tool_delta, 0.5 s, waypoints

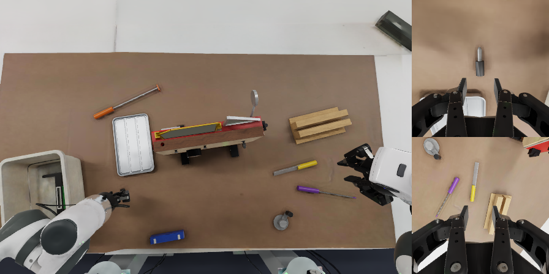R 373 551 -12, -3 100 8, -40 -9 91, 39. L -301 818 -100, -3 99 14, -99 -1 -15, 43. Camera 885, 2 99 13, 100 -3 0

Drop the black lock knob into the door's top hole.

R500500500500500500501 L509499550501496498501
